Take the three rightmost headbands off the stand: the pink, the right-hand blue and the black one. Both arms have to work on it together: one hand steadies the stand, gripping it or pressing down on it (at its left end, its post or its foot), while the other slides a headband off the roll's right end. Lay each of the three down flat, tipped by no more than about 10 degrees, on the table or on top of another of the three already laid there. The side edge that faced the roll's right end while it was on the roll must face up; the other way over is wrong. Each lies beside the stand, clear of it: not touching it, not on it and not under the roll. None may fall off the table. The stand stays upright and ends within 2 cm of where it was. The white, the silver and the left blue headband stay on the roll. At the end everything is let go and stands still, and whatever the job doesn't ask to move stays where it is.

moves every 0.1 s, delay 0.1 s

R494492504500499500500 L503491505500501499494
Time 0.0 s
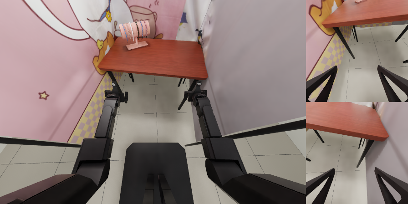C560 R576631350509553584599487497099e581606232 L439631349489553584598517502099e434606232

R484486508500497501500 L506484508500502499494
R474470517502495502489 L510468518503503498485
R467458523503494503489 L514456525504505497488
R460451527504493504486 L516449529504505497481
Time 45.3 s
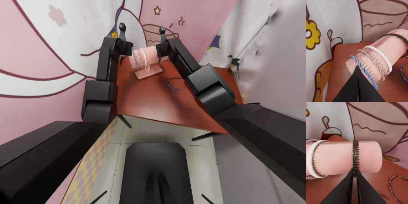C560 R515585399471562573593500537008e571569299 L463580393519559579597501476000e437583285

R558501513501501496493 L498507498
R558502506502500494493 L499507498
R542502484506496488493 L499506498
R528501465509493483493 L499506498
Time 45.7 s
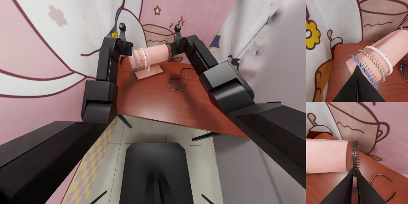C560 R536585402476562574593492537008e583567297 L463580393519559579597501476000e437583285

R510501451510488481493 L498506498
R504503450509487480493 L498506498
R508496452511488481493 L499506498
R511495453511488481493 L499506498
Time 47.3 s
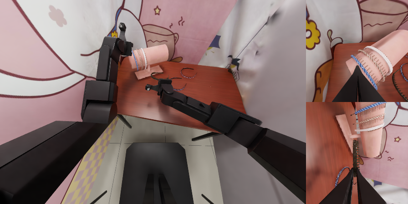C560 R508606349487531594506406532008e590584278 L463580393519559578597501476000e437583285

R480539485502496491493 L499504498
R486533489500498495493 L498505498
R490522492 L498504498
R491516493 L498504498
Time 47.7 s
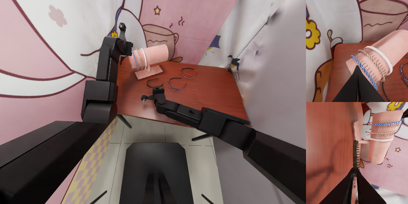C560 R505617347487530595496405530008e585587277 L463580393519559578597501476000e437583285

R491510493 L499504498
R490508492 L499504498
R489505492 L499504498
R490504492 L499504498
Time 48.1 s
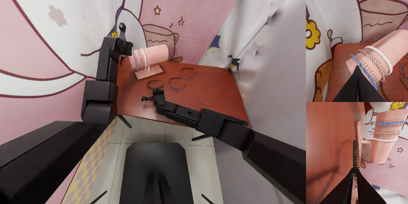C560 R506620347488530595495405530008e584588277 L463580393519559578597501476000e437583285

R489503492 L499505498
R490503492 L498504498
R489503492 L498505498
R490503492 L499505498
R492502494 L499505498
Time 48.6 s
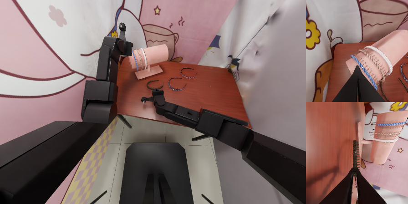C560 R504620346487530594496405530008e584588277 L463580393519559578597501476000e437583285

R497501497 L498505498
R498500498 L498505498
R498501498 L499505498
R499500498 L499505498
L499506498
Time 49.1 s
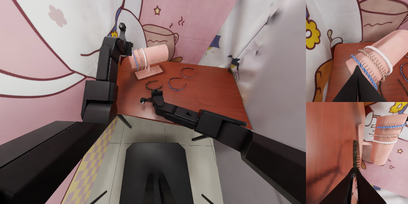C560 R503621345486530594496405530008e583589276 L463580393519559578597501476000e437583285

L498506498
L498506498
R500500500500499500540 L499506498
R500500500500499500540 L499506498
R501499501500500500540 L499506498
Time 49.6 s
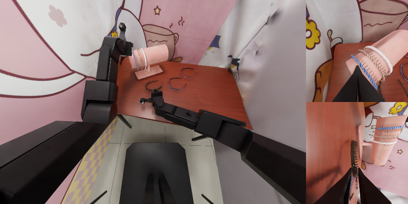C560 R503621345485531594496405530037e583589276 L463580393519559578597501476000e437583285

R502497502500501500529 L498506498
R502497502500501500516 L498506498
R501498502500500500506 L499506498
R501498502 L499506498
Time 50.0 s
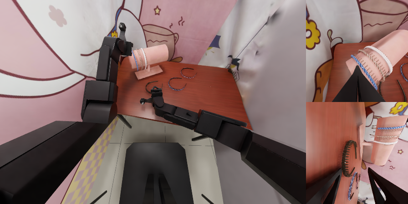C560 R503621345486531594496405530065e583589276 L463580393519559578597501476000e437583285

R501498502 L499506498
R501498501 L499506498
R502498492497500500500 L498497500
R503498483494500500500 L497488501
R502482476493501504500 L496472500501500499500
